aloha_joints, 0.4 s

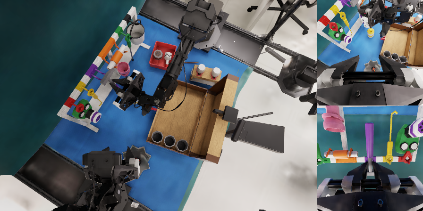R joints 4 37 -25 -72 89 -77, 160 57 226, 96 2 -29, -2 100 0, 11. L joints -43 -48 41 41 79 -72, -1 254 282, 35 -61 -71, -86 -51 1, 59. Camera -118 201 891, 12 -22 -97, -87 -49 0
[-0.750, -0.845, 0.722, 0.711, 1.382, -1.258, 0.86, 0.076, 0.651, -0.428, -1.248, 1.545, -1.350, 0.16]

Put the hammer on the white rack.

[-0.750, -0.845, 0.722, 0.711, 1.382, -1.258, 0.88, 0.032, 0.654, -0.420, -1.269, 1.504, -1.348, 0.00]
